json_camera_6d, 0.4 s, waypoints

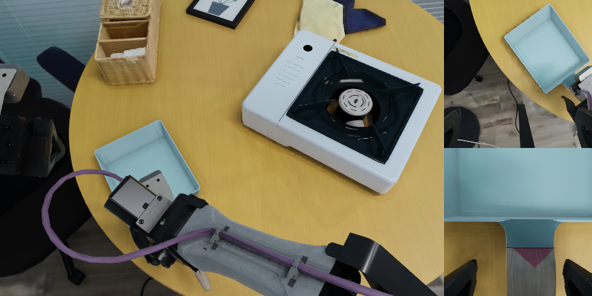R -97 145 682, -16 15 98, 86 -46 21, 68. L -267 1 495, 10 7 99, 99 5 -11, 90. Camera 707, -5 -49 -87
{"right": {"position": [-0.097, 0.145, 0.682], "rotation": [-0.482, -0.875, 0.050, 0.861, -0.462, 0.212], "gripper": 0.068}, "left": {"position": [-0.267, 0.001, 0.495], "rotation": [0.061, -0.996, 0.068, 0.993, 0.054, -0.105], "gripper": 0.090}}

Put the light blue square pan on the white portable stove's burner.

{"right": {"position": [-0.091, 0.155, 0.708], "rotation": [-0.484, -0.872, 0.071, 0.861, -0.460, 0.217], "gripper": 0.067}, "left": {"position": [-0.267, 0.001, 0.495], "rotation": [0.061, -0.996, 0.068, 0.993, 0.054, -0.105], "gripper": 0.090}}
